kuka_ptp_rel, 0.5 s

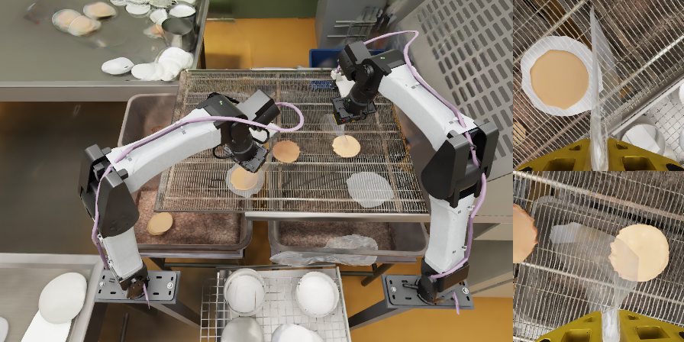R joints 25 120 118 -73 2 7, 422 -178 175, 26 9 -96, 30 -95 0, 8. L joints -48 105 98 -67 -3 -10, 276 72 175, 22 -17 -96, -61 -79 0, 8. Camera -160 38 845, 52 3 -85, 2 -100 -2

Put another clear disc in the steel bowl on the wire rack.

R: PTP_REL {A1 2.46, A2 -7.55, A3 -12.16, A4 4.04, A5 -0.32, A6 -1.26}
R: GRIP(0.9)
L: PTP_REL {A1 -2.89, A2 -6.31, A3 -8.57, A4 1.94, A5 0.28, A6 0.78}
L: GRIP(0.3)
